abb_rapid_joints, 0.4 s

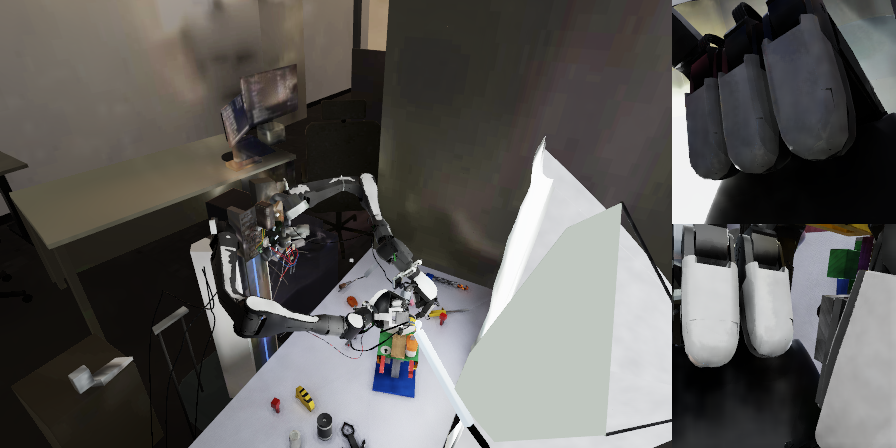R joints -21 -84 79 -83 36 -83, 518 68 178, 74 24 -63, 34 -94 3, 27, tips 34 101 75, 35 48 79, 22 77 10, 38 76 -3, 52 74 -17. L joints 17 -61 62 -123 -43 137, 495 128 139, 11 -78 -61, 90 34 -27, 14, tips 33 -88 72, 34 -47 74, 21 -71 12, 36 -70 -1, 51 -70 -13. Camera 782 -809 1092, -45 72 -53, 85 53 0
T_ROB_R: MoveAbsJ [-21.3,-84.2,79.2,-83.2,36.1,-83.3], vmax, fine, tool0;
T_ROB_R: g_MoveTo 27.0;
T_ROB_R: Set_thumb [33.7,100.6,74.6];
T_ROB_R: Set_index [35.4,47.9,79.1];
T_ROB_R: Set_middle [22.3,77.3,9.7];
T_ROB_R: Set_ring [38.3,75.7,-3.1];
T_ROB_R: Set_little [51.8,74.1,-17.4];
T_ROB_L: MoveAbsJ [17.5,-61.2,62.3,-122.7,-43.4,136.7], vmax, fine, tool0;
T_ROB_L: g_MoveTo 14.2;
T_ROB_L: Set_thumb [33.1,-88.5,72.2];
T_ROB_L: Set_index [33.6,-47.4,73.8];
T_ROB_L: Set_middle [21.2,-70.9,11.7];
T_ROB_L: Set_ring [35.5,-69.9,-0.7];
T_ROB_L: Set_little [51.1,-69.6,-12.6];

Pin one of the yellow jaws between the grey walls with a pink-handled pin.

T_ROB_R: MoveAbsJ [-17.6,-80.3,73.3,-87.2,33.8,-78.5], vmax, fine, tool0;
T_ROB_R: g_MoveTo 33.0;
T_ROB_R: Set_thumb [33.8,100.1,74.5];
T_ROB_R: Set_index [35.4,48.4,78.9];
T_ROB_L: MoveAbsJ [17.7,-60.8,62.3,-122.7,-42.9,136.5], vmax, fine, tool0;
T_ROB_L: g_MoveTo 0.0;
T_ROB_L: Set_thumb [33.1,-88.6,72.2];
T_ROB_L: Set_index [33.6,-47.3,73.8];
